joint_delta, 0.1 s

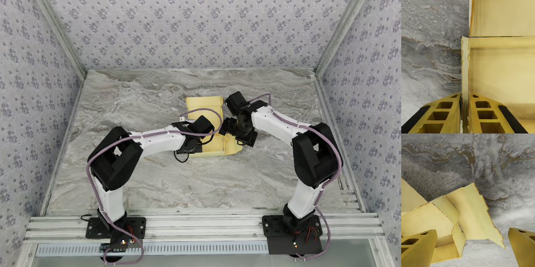R joints 29 101 71 -47 1 51, 323 -129 67, 21 9 -97, -37 -92 -16, 83. L joints -49 107 68 -34 -19 -46, 305 58 33, 41 4 -91, 5 -100 -2, 6. Camera -186 15 942, 52 -1 -86, -1 -100 0

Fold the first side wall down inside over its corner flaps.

R458493471542460334492 L500500500500500500494
